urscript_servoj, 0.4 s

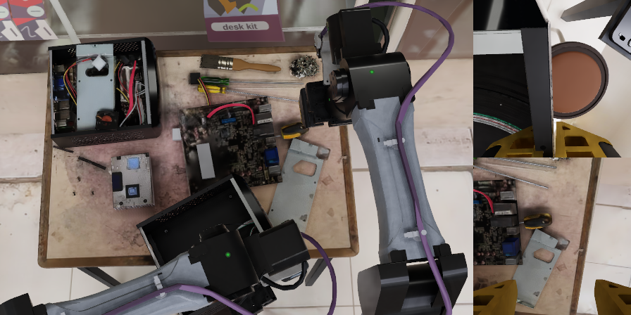R joints 11 106 106 -77 -2 0, 385 -153 191, 21 7 -98, 20 -98 -2, 50. L joints -64 88 72 -68 9 -6, 101 -36 129, -10 -15 -98, -85 -51 16, 3. Camera 54 -22 1052, 27 1 -96, 6 -100 0
servoj([0.1935, 1.8572, 1.8543, -1.3424, -0.0273, -0.0071]) # right
rq_move(118) # right
servoj([-1.1144, 1.5378, 1.2505, -1.1943, 0.1561, -0.1002]) # left
rq_move(248) # left

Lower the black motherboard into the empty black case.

servoj([0.3165, 1.9133, 1.7711, -1.2966, 0.0163, 0.1241]) # right
rq_move(119) # right
servoj([-1.2431, 1.4831, 1.0369, -1.1173, 0.0189, -0.0849]) # left
rq_move(255) # left
